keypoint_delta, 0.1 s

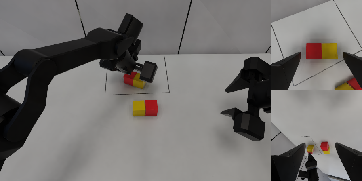R 236 384 263, -34 85 40, -34 28 -90, 62. L -16 463 449, 21 86 46, 91 0 -40, 86. Camera 538, -1 79 62, 100 1 0

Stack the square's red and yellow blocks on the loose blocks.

R499500500502501499501501500 L501500501498501500498501499
